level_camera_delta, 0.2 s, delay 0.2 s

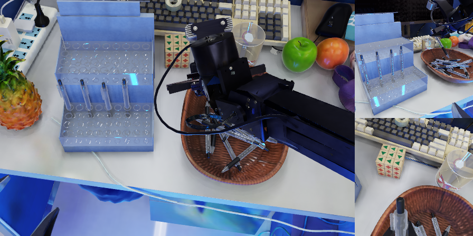R 83 560 482, -5 58 81, 97 -15 17, 9. L -195 539 211, 52 2 85, 85 1 -52, 88. Camera 724, 3 83 55, 100 -4 0

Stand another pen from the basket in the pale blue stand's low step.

R453485478523500509491 L500500500
